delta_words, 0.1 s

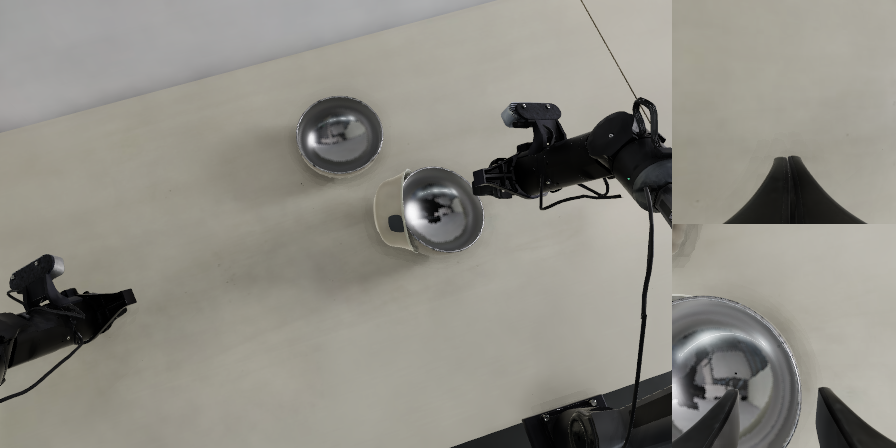R 226 784 337, -46 87 16, 88 43 21, 39. L -314 828 168, 32 86 39, 86 -44 26, 0. Camera 884, 0 94 33, 100 0 0

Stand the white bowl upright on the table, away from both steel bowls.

R right 4 up 1 near 6 tipaway 1 tipleft 2 open 1 L right 0
